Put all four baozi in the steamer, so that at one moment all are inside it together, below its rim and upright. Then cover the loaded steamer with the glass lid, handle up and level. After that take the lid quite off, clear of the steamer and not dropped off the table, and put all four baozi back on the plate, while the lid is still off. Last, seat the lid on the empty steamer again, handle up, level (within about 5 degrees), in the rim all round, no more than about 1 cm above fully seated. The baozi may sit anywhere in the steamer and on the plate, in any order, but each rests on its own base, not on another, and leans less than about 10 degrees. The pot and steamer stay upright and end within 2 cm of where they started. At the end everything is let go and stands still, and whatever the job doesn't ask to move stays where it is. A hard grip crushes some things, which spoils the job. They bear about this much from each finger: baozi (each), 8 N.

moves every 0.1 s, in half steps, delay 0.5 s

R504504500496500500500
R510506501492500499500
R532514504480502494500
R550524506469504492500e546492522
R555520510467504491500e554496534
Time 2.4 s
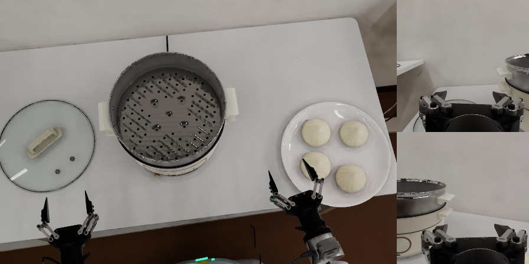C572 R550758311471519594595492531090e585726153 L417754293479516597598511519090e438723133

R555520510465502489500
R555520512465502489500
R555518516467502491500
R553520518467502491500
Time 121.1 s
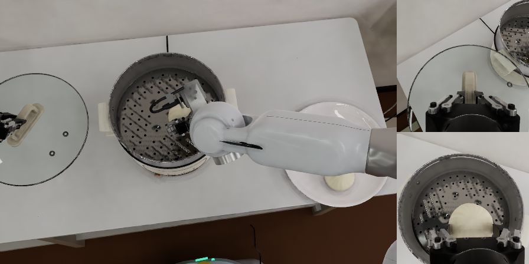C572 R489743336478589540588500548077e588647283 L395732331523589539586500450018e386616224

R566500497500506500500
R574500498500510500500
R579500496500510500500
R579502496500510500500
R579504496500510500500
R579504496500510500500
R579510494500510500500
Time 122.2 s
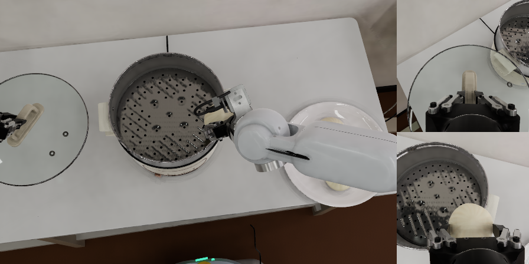C572 R512743334482589541591500541077e606647273 L395732331523589539586500450018e386616224

R569540489498512500500
R567546487498512500500
R563548491500510500500
R563554489498510500500
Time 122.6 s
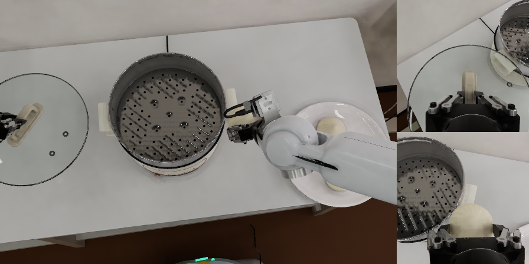C572 R527746333484589543594500534077e615649265 L395732331523589539586500450018e386616224

R561556489498510500500
R561558493498512500500
R561558493498512500500
R561556493498510500500
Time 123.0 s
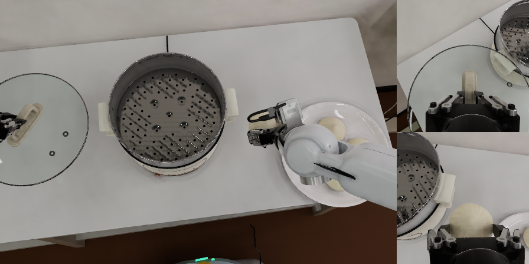C572 R540753332488589545596500527077e622652259 L395732331523589539586500450018e386616224

R561558491498510500500
R563558493498512500500
R561558491498512500500
R561556491500510500500
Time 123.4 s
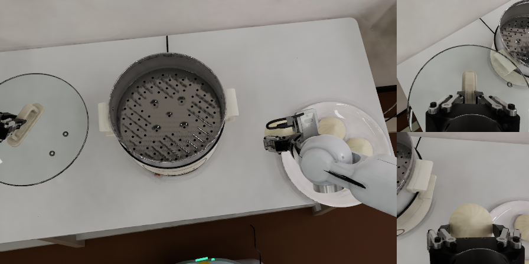C572 R550763331490589545598500521077e626656254 L395732331523589539586500450018e386616224

R557554490498508498500e514526479
R541538493498506498500e509522485
R530530496
R528528496
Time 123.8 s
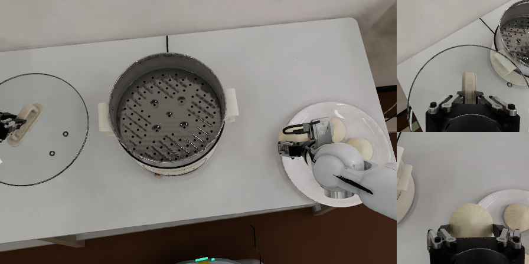C572 R561773330493589545599500514077e629659250 L395732331523589539586500450018e386616224

R532528496
R526524496
R522520498
R518516497
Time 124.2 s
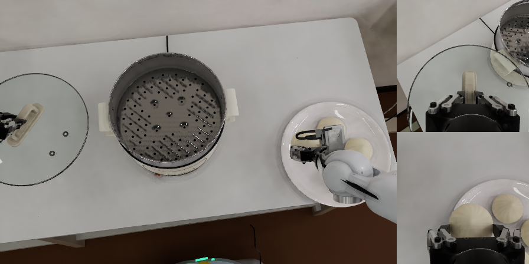C572 R570781329496589546600500510077e630663247 L395732331523589539586500450018e386616224

R516516497
R514514497
R516514497
R516514497500502500500
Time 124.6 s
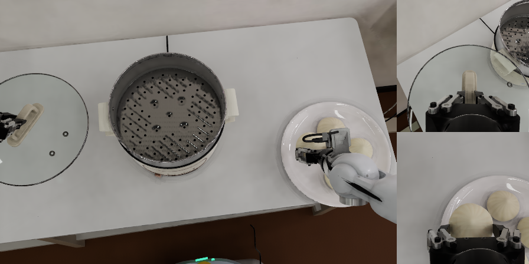C572 R574785329496589546600500510077e631664246 L395732331523589539586500450018e386616224

R510510499
R506506498
R502504500
R502504500
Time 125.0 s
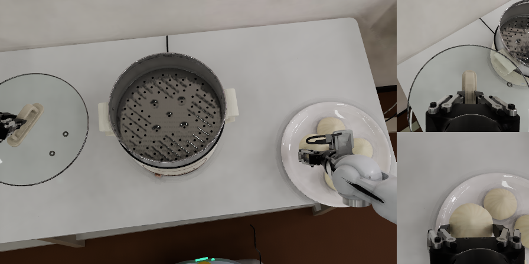C572 R577788328496589546600500510077e631664246 L395732331523589539586500450018e386616224

R502504498
hold
hold
hold
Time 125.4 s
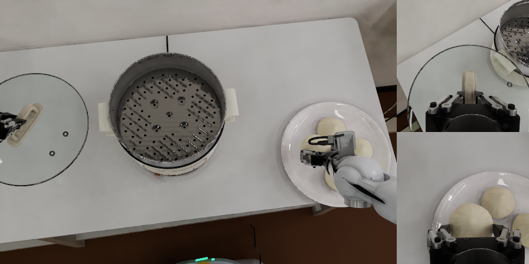C572 R578789328496589546600500509077e632665245 L395732331523589539586500450018e386616224

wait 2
R500508500
R500514500
R500542498
R500564498
R501568492
R499556492
R496530496498500500513
R496512498498500500514
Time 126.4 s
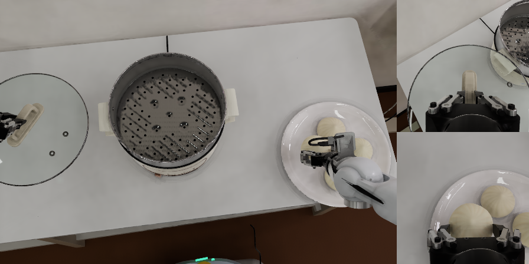C572 R579791328496589546600500508077e631666246 L395732331523589539586500450018e386616224

R498502500500500500510
Re502508494
hold
hold
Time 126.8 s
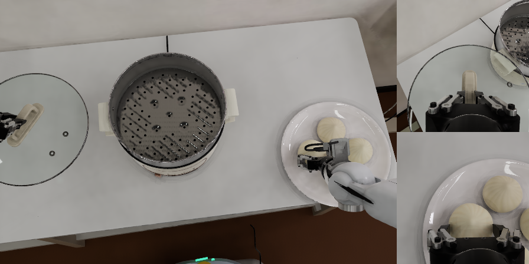C572 R579802328496589546600500508078e628670251 L395732331523589539586500450018e386616224

hold
R500490500
R500480500
R498452498
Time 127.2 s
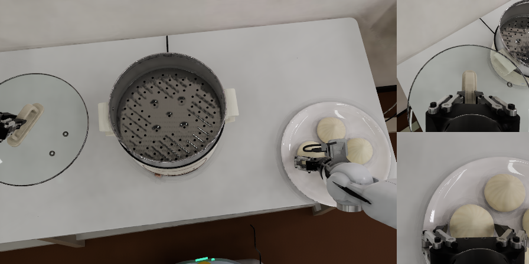C572 R578803328496589546600500509089e628671251 L395732331523589539586500450018e386616224

R498430494
R498420494
R499420488
R499422482 Le494508496
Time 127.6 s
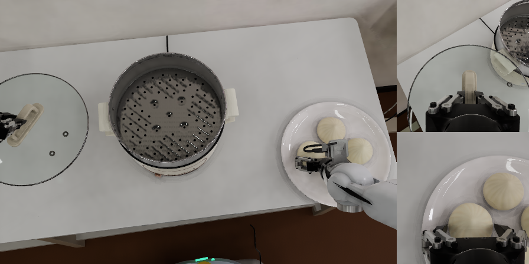C572 R579802327496589545600500508089e628670250 L395732331523589539586500450018e386616224

R502422478e529488434 Le492508495
R501440486e522496448
R503444484 L522502506
R502440472 L545502509
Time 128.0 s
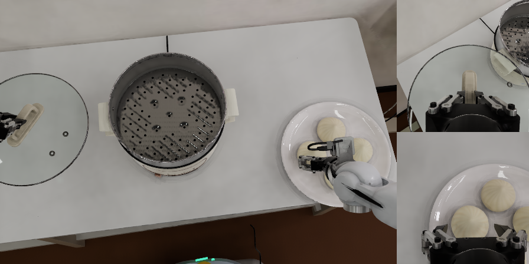C572 R579791325497589545600499509089e632666244 L395732331523589539586500450018e386616224

R501446484 L548500508
R500470498 L554500508
R500488502 L561502511
R498494502 L579502512
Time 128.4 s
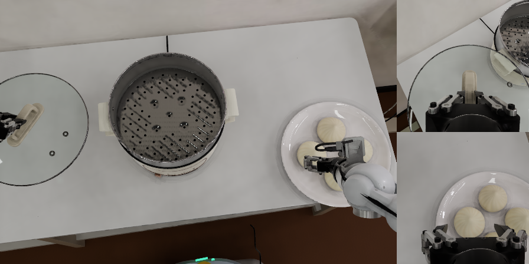C572 R579778320496589545600500509089e637663233 L396732331522589540587500450018e386616224

R498496502 L579502514e530484532
R498496502 L577502512e531484534
R498496502 L577502512
L575502512
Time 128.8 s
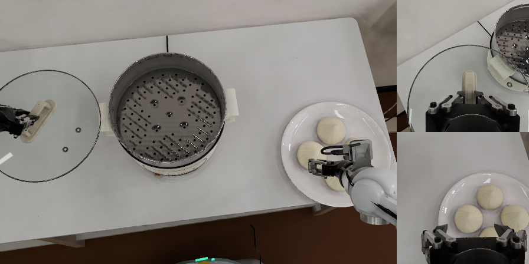C572 R580771317496589545600500508089e639662227 L405732333522589540587501451018e388615227

L575502512
L575502514
L575502514
L575502512e541490535
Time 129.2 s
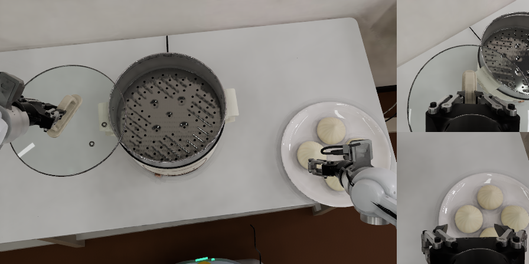C572 R579771317496589545600500508089e639662227 L420732337522589540587500450018e393612233

L575502512e543488535
L575502514
L573502514
L573500516
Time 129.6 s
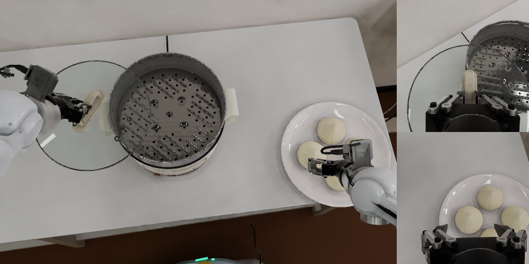C572 R579770318496589546600500508089e639662227 L434732340523589540587500450018e399611239

L571498517
L573498518
L567498515
L543498509
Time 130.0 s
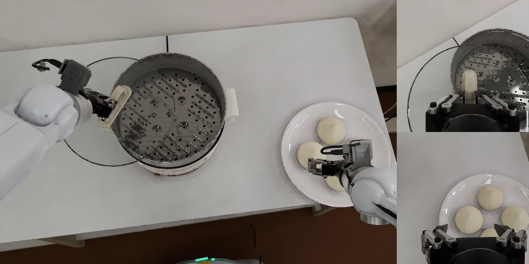C572 R579770317496589546600500508089e639662227 L449733343523589539587500450018e407609246

L531498508
L529498510
L535498509
L527498508
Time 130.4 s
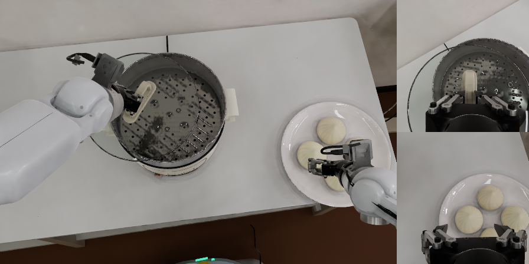C572 R579770317496589546600500508089e639662227 L464733346523589539587500450018e415610252

L519498508
L515498507
L514496505
L514498505
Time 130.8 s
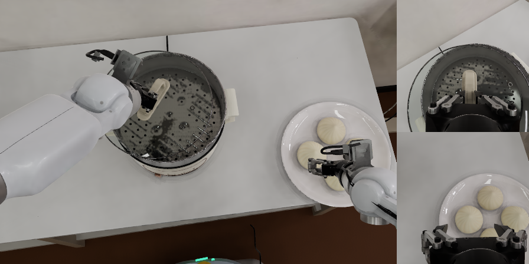C572 R579770317496589546600500508089e639662227 L471733347523589539587500450018e420610255

L514498505
L514498505
L508496503
L502496502
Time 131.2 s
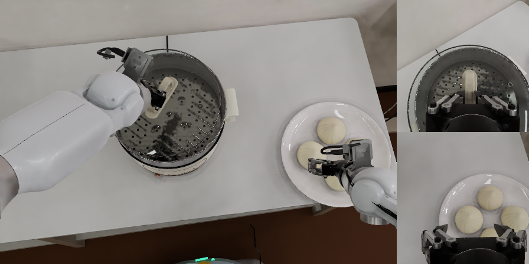C572 R579770317496589546600500508089e639662227 L475733348523589539586500450018e422610257

hold
hold
hold
hold
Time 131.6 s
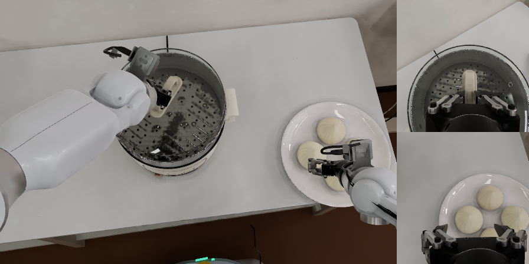C572 R579770317496589546600500508089e639662227 L478733349523589539586500450018e424610258

hold
hold
hold
hold
L496514498
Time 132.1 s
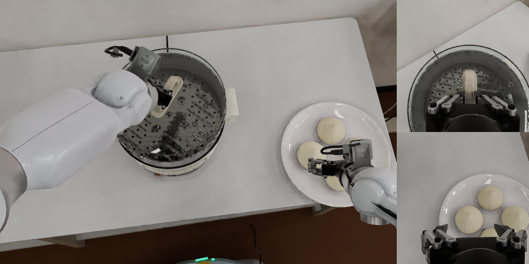C572 R579770317496589546600500508089e639662227 L478733349523589539586500449018e424611258

L494524496
L494526494
L496524494
L498520496
L498520496e487518509
L500520496e487520509
L502516496
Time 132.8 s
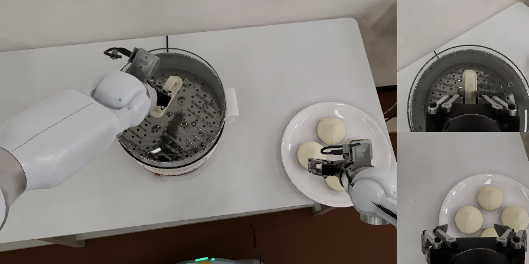C572 R579770317496589546600500508089e639662227 L478735349523589540586500450018e423612259

L504514498
L502514500
L502510498498500500532
L502506498498500500532
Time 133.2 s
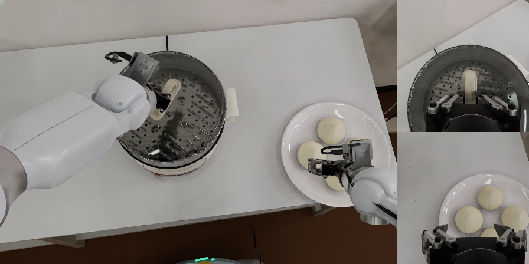C572 R579770317496589546600500508089e639662227 L477738349522589540586501450018e422614260

L500504498500500500527
L501510490498500500510
L499512488
L499512488
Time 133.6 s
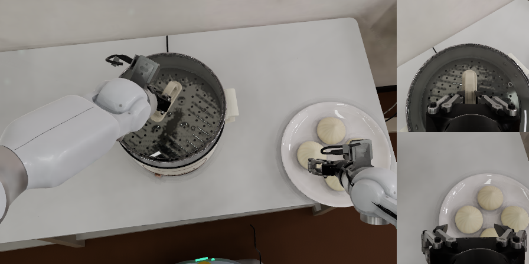C572 R579770317496589546600500508089e639662227 L477741349523589539586500450020e422616261

L499510490
L498506494
L498504498
hold
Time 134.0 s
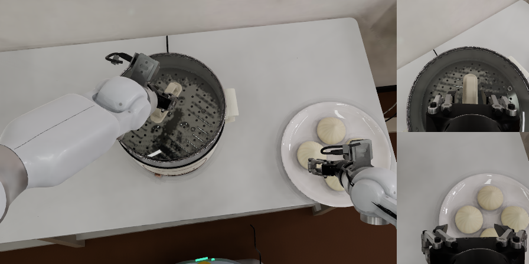C572 R579770317496589546600500508089e639662227 L478740350523588540587500450049e422616261

hold
hold
hold
L496480494500500500540
